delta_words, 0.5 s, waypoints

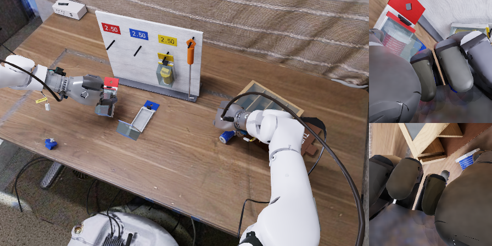R 160 842 533, 29 91 31, 72 0 -69, 46, tips -17 -138 238, -14 -190 237, 4 -138 136, 28 -137 128, 37 -151 114. L -283 802 647, 20 62 76, 97 -5 -22, 48, tips -59 140 223, -57 198 224, -24 140 125, -1 144 121, 16 150 113. Camera 901, 0 84 55, 100 0 0

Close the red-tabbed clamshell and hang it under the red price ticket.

R right 0 tipaway 0 open 3t500500500i500500500m500500500 L up 31 away 15 tipaway 22 cw 2 tipright 5 close 14t500500500i500499500l500500500
